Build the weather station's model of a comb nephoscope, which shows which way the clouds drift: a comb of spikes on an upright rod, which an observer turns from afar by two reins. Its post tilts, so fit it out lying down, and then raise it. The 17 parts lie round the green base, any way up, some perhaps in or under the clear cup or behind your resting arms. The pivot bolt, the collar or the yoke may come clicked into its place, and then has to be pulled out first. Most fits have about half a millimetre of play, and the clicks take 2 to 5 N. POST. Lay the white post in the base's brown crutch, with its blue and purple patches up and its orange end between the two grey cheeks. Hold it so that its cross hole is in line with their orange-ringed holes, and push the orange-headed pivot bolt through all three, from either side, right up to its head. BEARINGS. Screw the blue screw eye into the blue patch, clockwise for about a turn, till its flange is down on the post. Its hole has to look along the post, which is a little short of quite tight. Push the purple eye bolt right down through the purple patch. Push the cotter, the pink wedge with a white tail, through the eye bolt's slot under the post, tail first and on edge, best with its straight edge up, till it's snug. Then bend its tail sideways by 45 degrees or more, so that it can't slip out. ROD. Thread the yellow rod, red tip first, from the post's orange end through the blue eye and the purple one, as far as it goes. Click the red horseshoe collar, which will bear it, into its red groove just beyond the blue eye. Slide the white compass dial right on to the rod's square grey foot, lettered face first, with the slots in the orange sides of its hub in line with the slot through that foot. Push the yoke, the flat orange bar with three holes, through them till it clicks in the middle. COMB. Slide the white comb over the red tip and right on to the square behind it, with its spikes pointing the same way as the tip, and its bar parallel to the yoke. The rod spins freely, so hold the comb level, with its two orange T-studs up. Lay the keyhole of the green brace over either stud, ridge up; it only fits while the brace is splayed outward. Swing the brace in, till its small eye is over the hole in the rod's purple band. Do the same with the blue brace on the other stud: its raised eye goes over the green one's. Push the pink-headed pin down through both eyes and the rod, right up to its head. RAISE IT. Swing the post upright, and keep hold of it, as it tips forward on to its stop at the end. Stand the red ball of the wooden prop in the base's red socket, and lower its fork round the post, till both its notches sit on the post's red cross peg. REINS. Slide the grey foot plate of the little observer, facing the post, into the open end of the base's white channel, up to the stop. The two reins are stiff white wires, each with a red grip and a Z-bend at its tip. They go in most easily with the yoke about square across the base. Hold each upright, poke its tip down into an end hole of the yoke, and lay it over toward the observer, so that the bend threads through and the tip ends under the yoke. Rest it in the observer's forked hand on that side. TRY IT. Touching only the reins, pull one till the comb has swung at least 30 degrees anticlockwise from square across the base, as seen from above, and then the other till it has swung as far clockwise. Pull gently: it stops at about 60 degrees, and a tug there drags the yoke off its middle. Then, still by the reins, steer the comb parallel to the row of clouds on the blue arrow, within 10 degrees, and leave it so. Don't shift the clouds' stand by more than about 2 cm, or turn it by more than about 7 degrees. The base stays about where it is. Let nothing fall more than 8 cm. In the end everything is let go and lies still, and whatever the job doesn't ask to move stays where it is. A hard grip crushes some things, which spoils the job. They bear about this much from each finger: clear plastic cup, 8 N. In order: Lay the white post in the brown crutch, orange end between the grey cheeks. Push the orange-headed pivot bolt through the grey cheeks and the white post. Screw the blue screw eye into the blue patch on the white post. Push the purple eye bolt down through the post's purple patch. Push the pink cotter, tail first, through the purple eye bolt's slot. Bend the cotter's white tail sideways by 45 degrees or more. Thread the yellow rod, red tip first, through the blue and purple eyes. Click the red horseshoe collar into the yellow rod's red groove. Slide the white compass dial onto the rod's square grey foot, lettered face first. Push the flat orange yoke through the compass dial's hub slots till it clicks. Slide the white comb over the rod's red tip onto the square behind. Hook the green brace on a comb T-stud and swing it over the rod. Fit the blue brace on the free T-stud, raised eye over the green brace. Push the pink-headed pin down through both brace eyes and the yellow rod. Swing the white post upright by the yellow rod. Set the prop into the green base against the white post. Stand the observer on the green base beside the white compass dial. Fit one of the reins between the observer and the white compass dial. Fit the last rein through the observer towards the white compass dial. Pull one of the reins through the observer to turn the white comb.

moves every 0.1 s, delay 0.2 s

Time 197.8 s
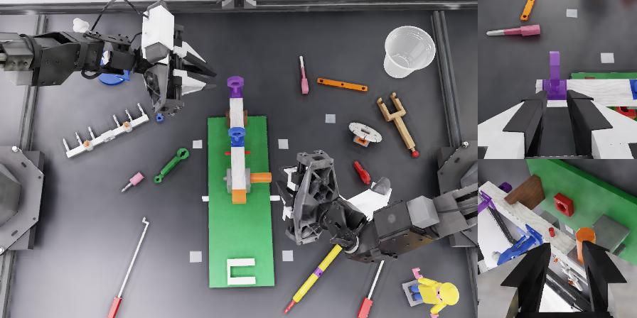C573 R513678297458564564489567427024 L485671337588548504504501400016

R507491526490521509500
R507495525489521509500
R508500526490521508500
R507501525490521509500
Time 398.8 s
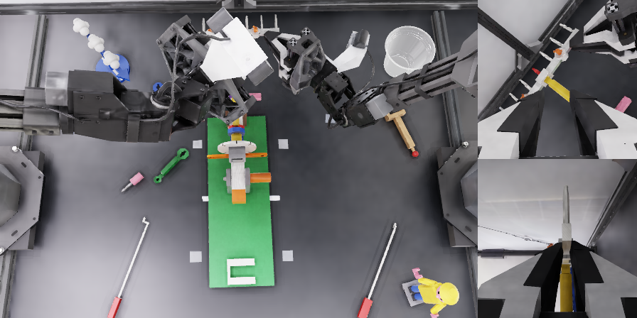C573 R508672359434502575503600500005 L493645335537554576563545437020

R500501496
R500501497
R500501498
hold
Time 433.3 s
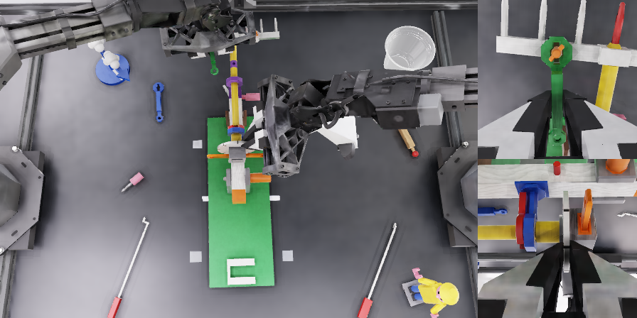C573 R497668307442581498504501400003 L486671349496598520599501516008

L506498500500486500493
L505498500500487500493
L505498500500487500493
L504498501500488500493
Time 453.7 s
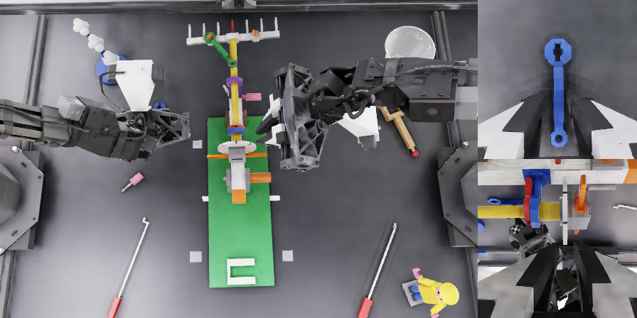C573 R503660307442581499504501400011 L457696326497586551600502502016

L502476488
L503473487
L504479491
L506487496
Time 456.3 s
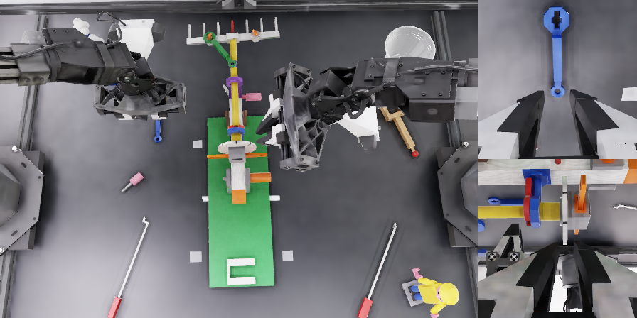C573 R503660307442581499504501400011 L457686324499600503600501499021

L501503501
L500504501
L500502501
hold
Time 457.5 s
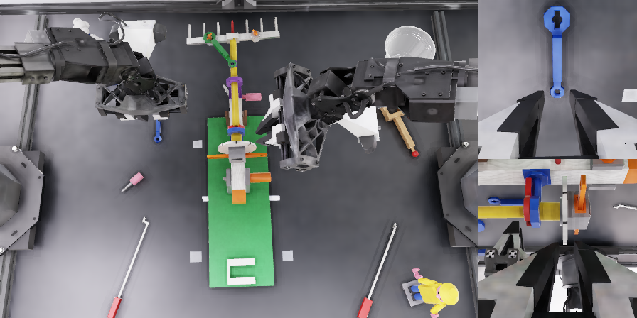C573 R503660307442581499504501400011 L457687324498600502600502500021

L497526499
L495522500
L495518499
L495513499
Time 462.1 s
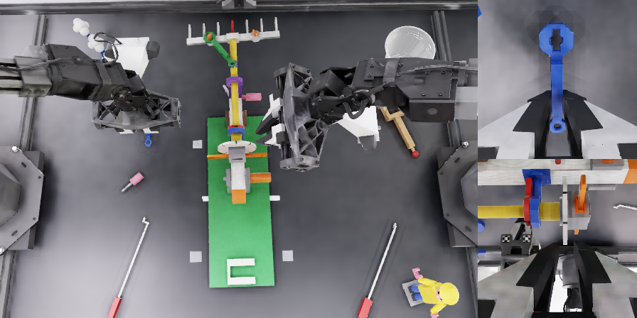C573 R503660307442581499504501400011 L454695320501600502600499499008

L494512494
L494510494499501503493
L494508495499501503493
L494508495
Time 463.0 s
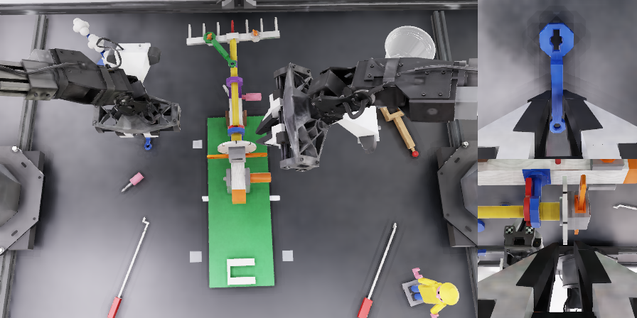C573 R503660307442581499504501400011 L453698320499600502600501498008

hold
hold
hold
L500500500500499500514
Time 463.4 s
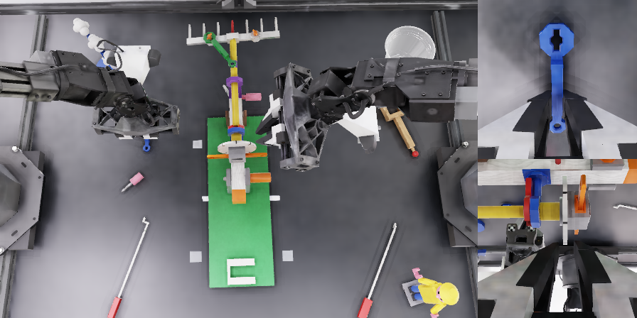C573 R503660307442581499504501400011 L452699319498600502600502498008

hold
L500500500500500500496
L501499500500500500490
hold
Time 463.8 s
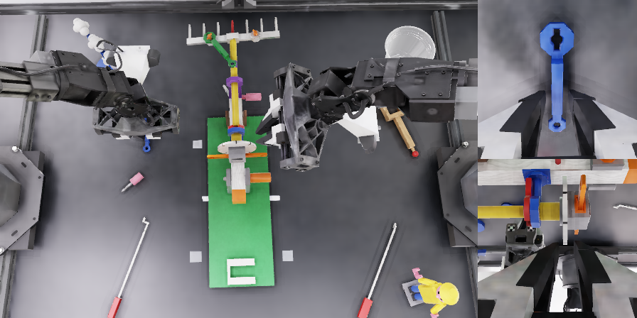C573 R503660307442581499504501400011 L452699319498600502600502499016

hold
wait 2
L500500500500500500509
L500500500500500500509
L500500500500500500506
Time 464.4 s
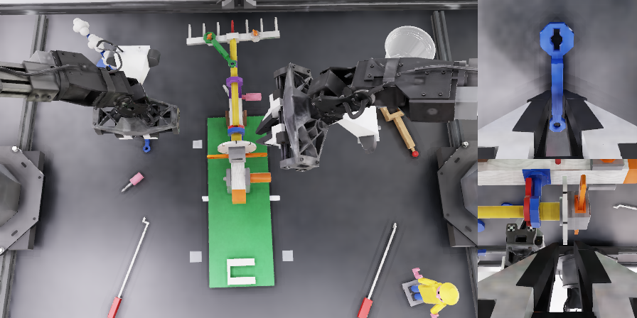C573 R503660307442581499504501400011 L452699319498600502600502499010

hold
hold
hold
hold
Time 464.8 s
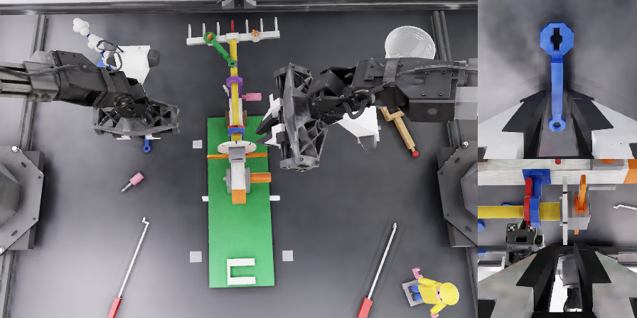C573 R503660307442581499504501400011 L452699319498600502600502499017

L501494500
L500488500
L501482500
L504476502
L504472502
L504469502
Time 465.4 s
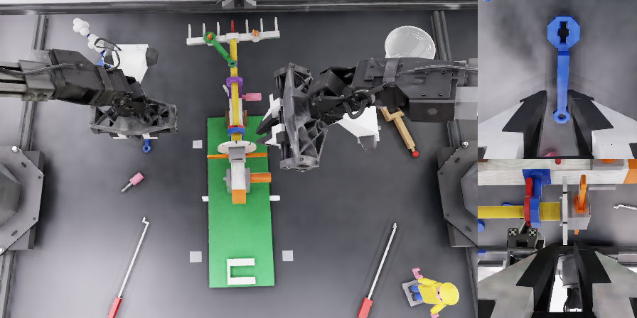C573 R503660307442581499504501400011 L451696318497600501600503499017

L504477502
L504487502
L504493502
L504494502
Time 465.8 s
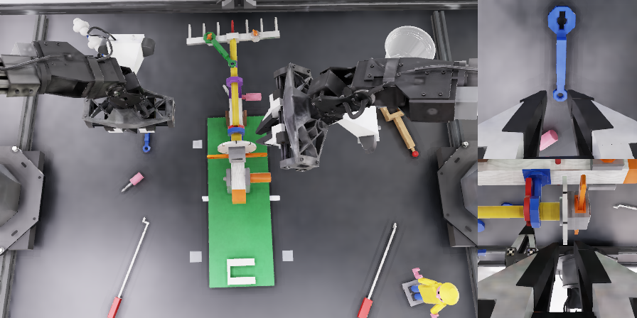C573 R503660307442581499504501400011 L451689319497600501600503499017

L504494502
L504494502
L503496501
L502497501
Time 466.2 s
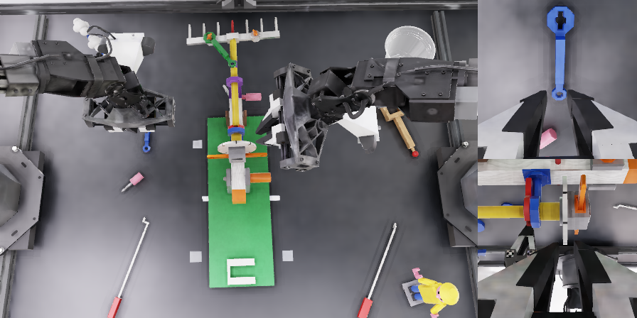C573 R503660307442581499504501400011 L451688319497600501600503499017

hold
hold
hold
hold
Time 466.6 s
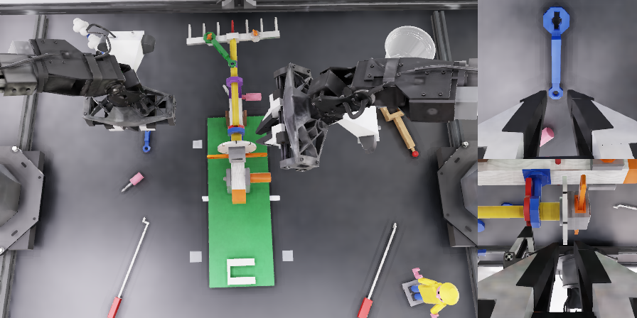C573 R503660307442581499504501400011 L452687319498600502600502499017

hold
L499500500500500499505
L499500501499501499505
L498501501
L497502500
L498502501
L498502501
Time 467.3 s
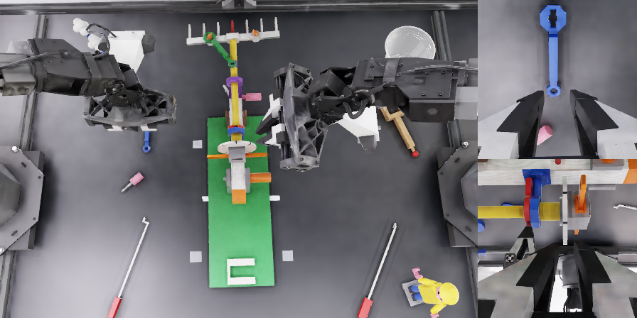C573 R503660307442581499504501400011 L452687319499600501600501498021

L498502501
L498502501
L497502501
L497502500
hold
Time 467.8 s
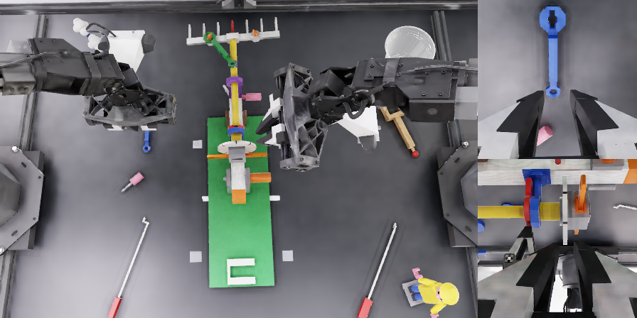C573 R503660307442581499504501400011 L452687319499600501600501498021

hold
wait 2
L500510500
L501521501
L500526500
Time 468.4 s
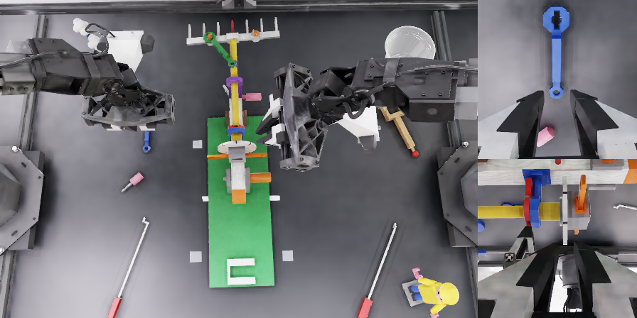C573 R503660307442581499504501400011 L452688319499600501600501498021

L500525500
L499520500
L499516500
L499512500
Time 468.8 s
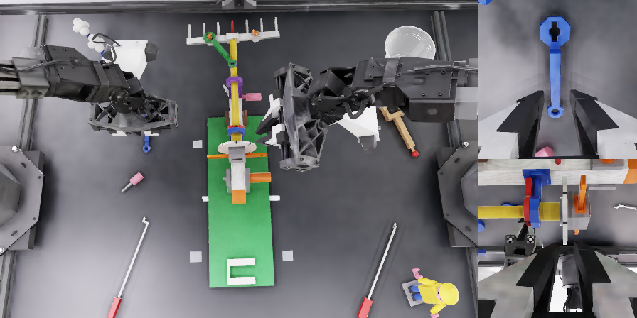C573 R503660307442581499504501400011 L452695319500600501600500498021

L499509500
L499506500
L499503500
L499502499
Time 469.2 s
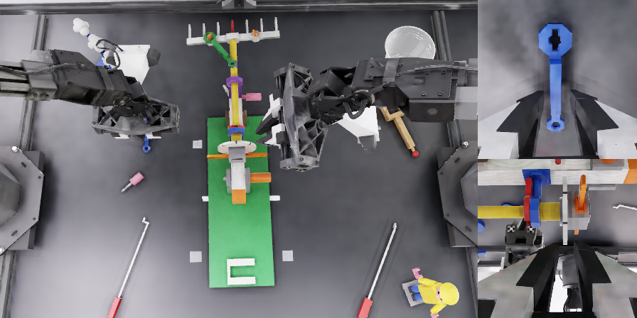C573 R503660307442581499504501400011 L452699319500600501600500498021

L498502500
L498502500500500501479
L499502499500500501479
L500501499500500501491
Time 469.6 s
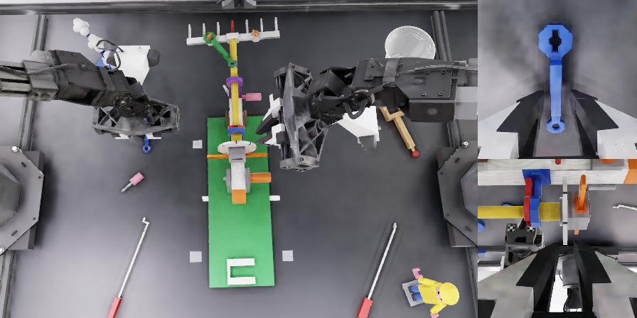C573 R503660307442581499504501400011 L452699319499600501600501498015

L500501500500500501493
L500501500500500501493
L500501500500500500493
L500494500
L500487500
L501479500
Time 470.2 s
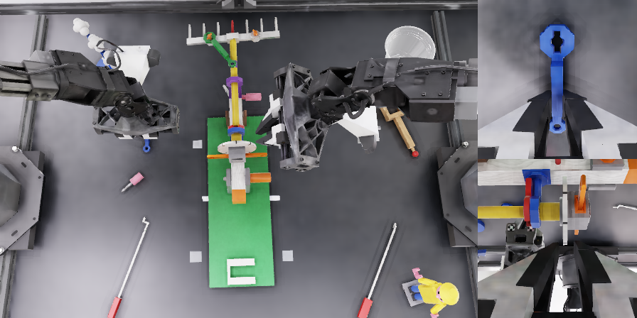C573 R503660307442581499504501400011 L452699319499600501600501498008

L504471501
L505470502
L506472502
L506480502
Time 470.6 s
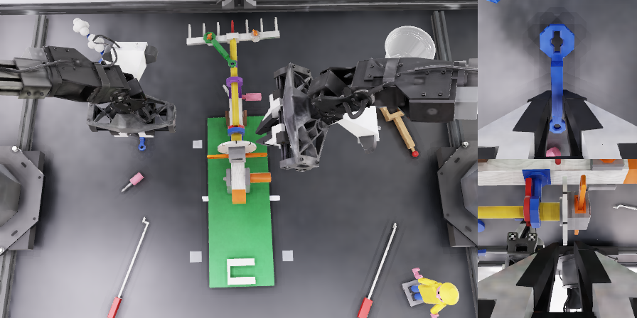C573 R503660307442581499504501400011 L451694319497600500600503497008

L505487502
L505491502
L505492502
L506493502
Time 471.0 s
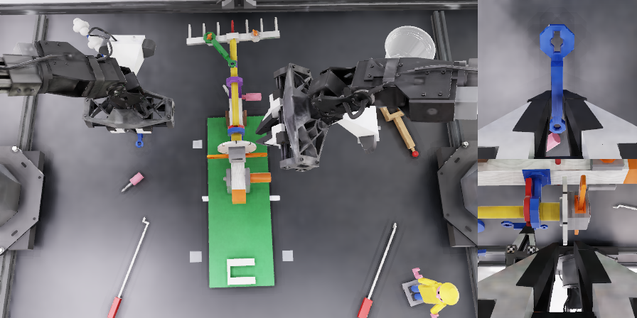C573 R503660307442581499504501400011 L451690319497600500600503497008

L505493502
L504494502
L503496500
L502498500
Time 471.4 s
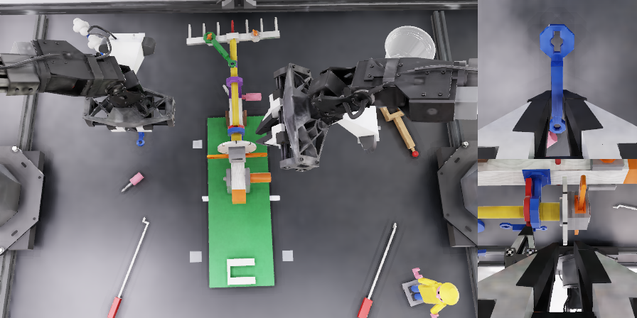C573 R503660307442581499504501400011 L451689319498600501600502498008

hold
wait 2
L507500508499499502493
L514500514
L512503513499499503493
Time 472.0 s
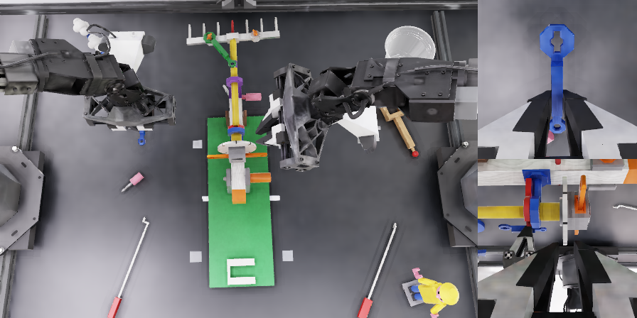C573 R503660307442581499504501400011 L453688320499600501600501498008

L507511510
L503516506
L501517505
L501514504
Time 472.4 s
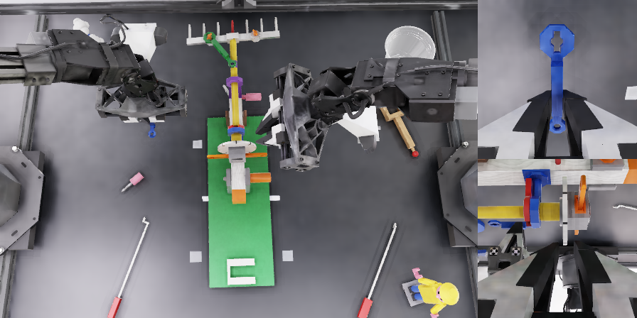C573 R503660307442581499504501400011 L457688323497600500600503499008

L500512503
L499512502
L498513502
L497510501
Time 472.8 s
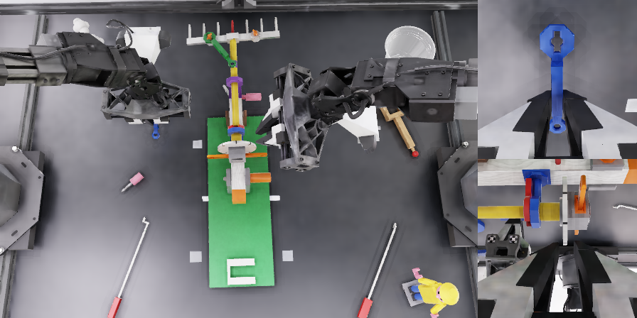C573 R503660307442581499504501400011 L458692324497600500600503500008

L496511500
L495512500
L495511500
L495508500
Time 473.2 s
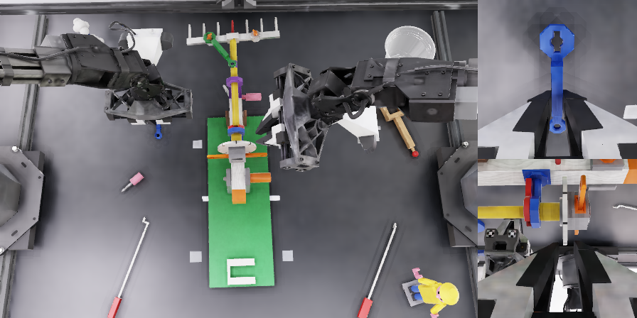C573 R503660307442581499504501400011 L459694324498600501600502500008

L493507499
L494507499
L494506499
L494506499
L495505500
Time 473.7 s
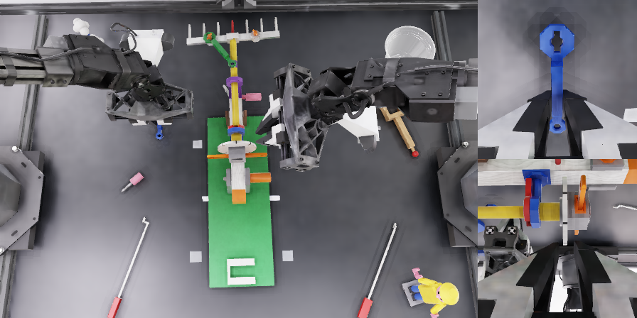C573 R503660307442581499504501400011 L459695324498600501600502500008

L496504500
L498501500
hold
hold
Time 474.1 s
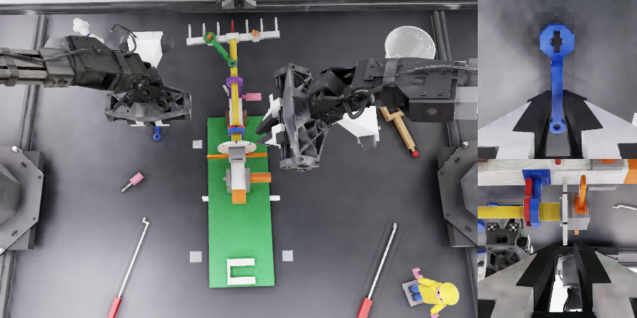C573 R503660307442581499504501400011 L457696324497600500600503499008

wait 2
L500500500500500500514
hold
L500501499499500500496
L500500500500500500491
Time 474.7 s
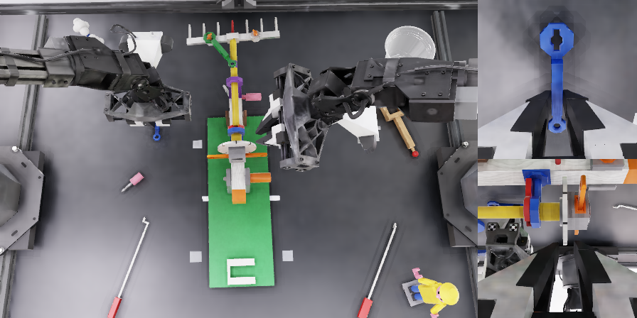C573 R503660307442581499504501400011 L457696324497600500600503499014

hold
hold
hold
hold
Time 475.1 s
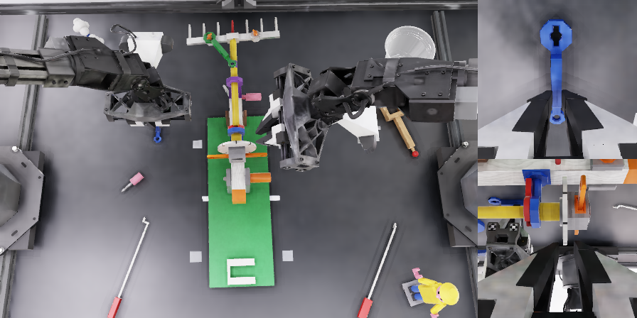C573 R503660307442581499504501400011 L457696324497600500600503499008

L500500500500499500508
L500500500500499500508
L500500500500499500505
hold
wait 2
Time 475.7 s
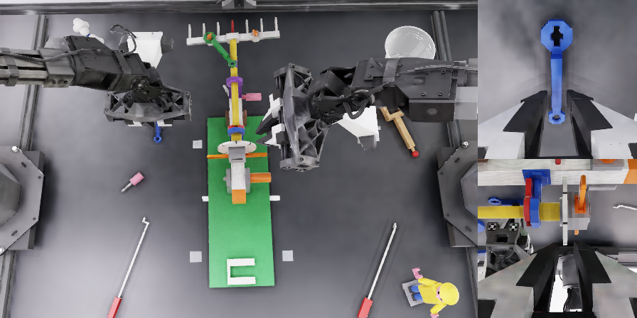C573 R503660307442581499504501400011 L457696324497600500600503499016

L500494500
L500488500
L501482500
L503476502
L505470503
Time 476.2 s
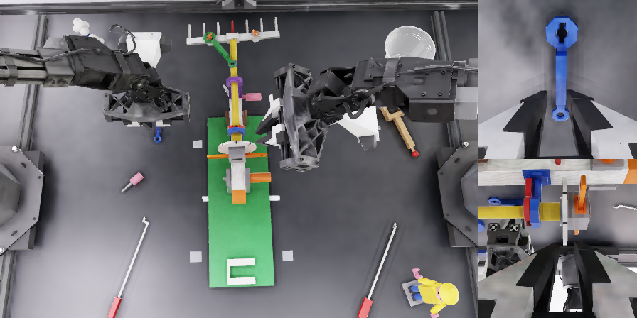C573 R503660307442581499504501400011 L456695324495600499600505500016

L506467503
L506475503
L506485502
L505491502
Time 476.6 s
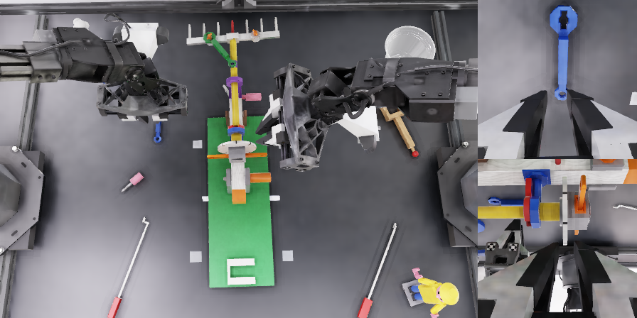C573 R503660307442581499504501400011 L456688324494600499600506500016

L505492502
L505493502
L505492503
L504494502
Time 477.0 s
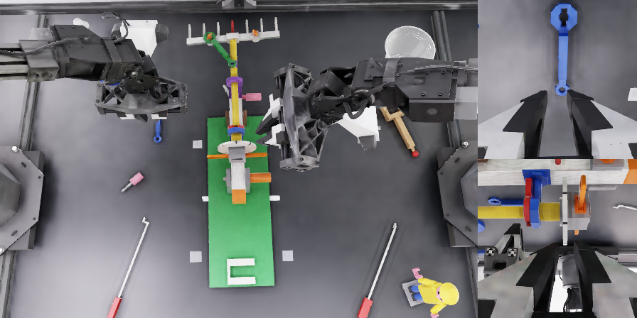C573 R503660307442581499504501400011 L456687324495600499600505500016

L503496501
hold
hold
hold
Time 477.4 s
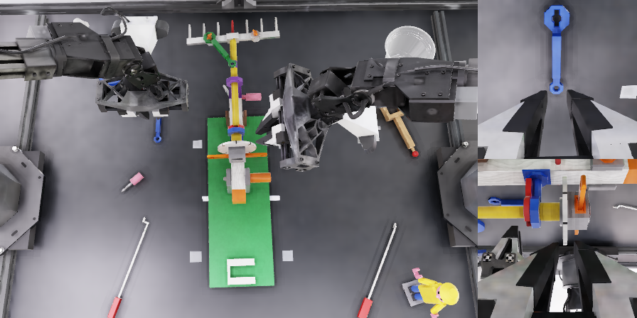C573 R503660307442581499504501400011 L457685324496600500600504500016

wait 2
L500502502500501500506
L500504504500501499506
L499506507
L498508508501500499500
L497510507
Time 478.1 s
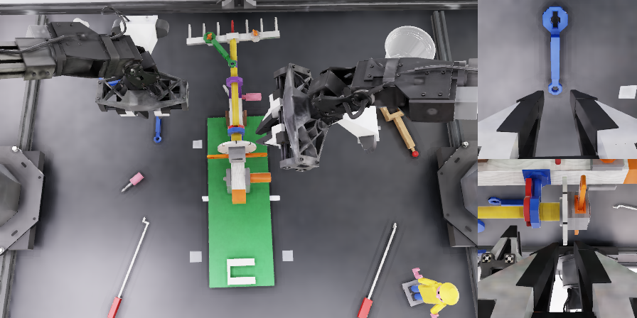C573 R503660307442581499504501400011 L458685325497600500600503499021

L497510504
L495510501
L495508500
L495508499
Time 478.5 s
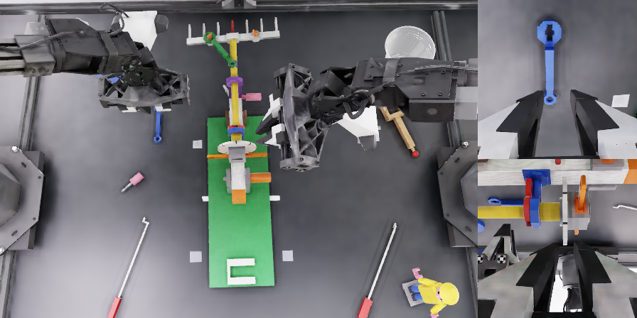C573 R503660307442581499504501400011 L458685327500600502600500500021

L495508500
L496506500
L497503500
L498502499
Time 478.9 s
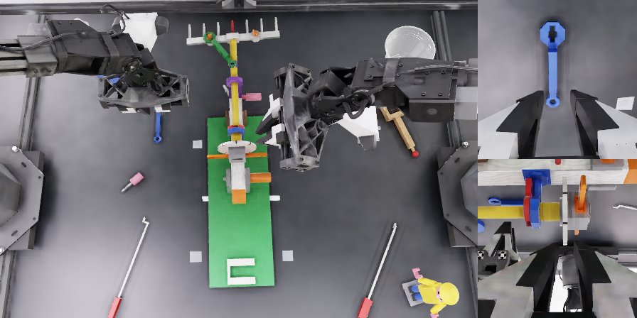C573 R503660307442581499504501400011 L458687327499600501600501500021

hold
hold
hold
hold
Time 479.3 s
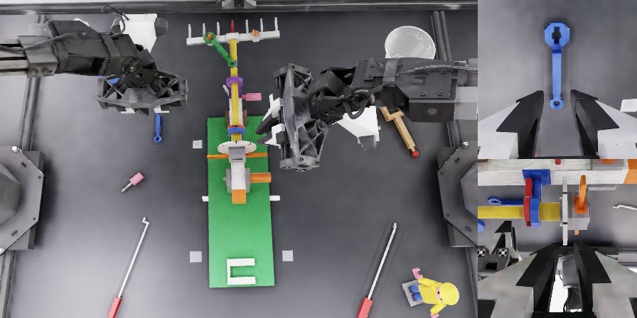C573 R503660307442581499504501400011 L457687327498600501600502500021

L501510500
L501520500
L501525500
L500523499
L500518499
L500514499
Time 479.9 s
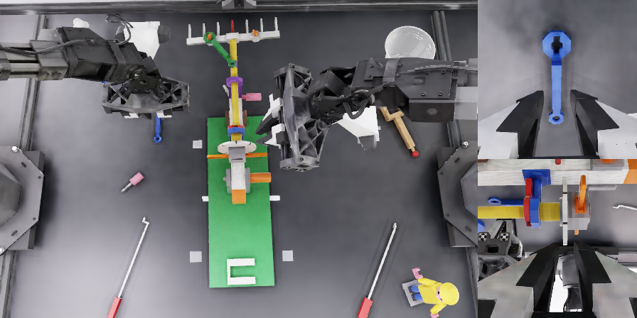C573 R503660307442581499504501400011 L457694327498600501600502500021

L501510500
L500507499
L500504499
hold
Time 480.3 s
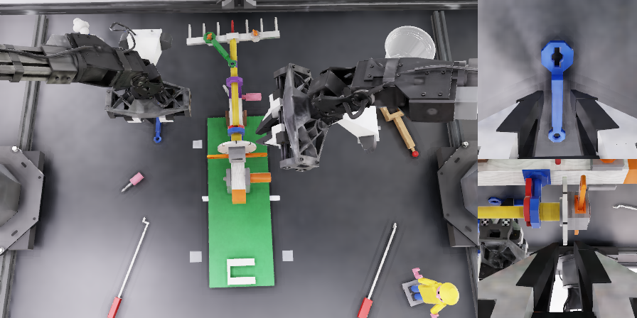C573 R503660307442581499504501400011 L457699327498600501600502500021

hold
hold
L500500499499500500478
L501500500500500499478
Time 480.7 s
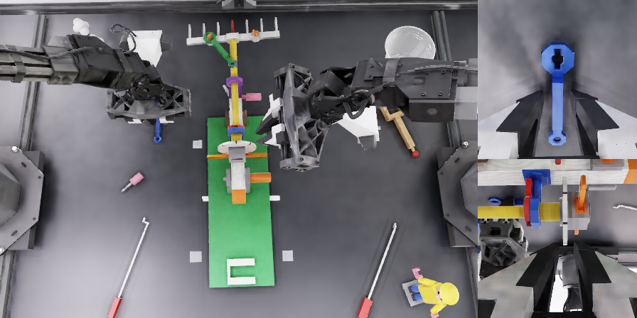C573 R503660307442581499504501400011 L457699327498600501600502500021

L500500500500500500491
L500500500500500500493
L500500500500500500493
L500500500500500500493
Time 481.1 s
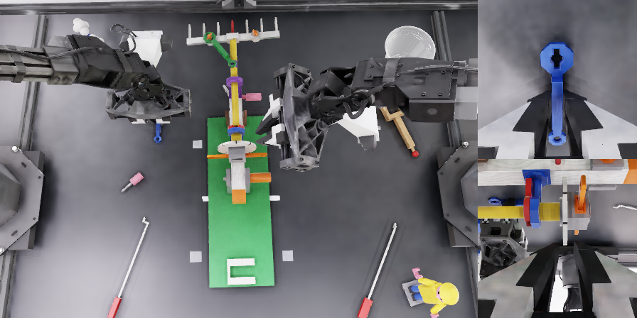C573 R503660307442581499504501400011 L457699327498600501600502499008

L500493500
L500486500
L501478501
L503471502
L505470503
L505471503
L505480503
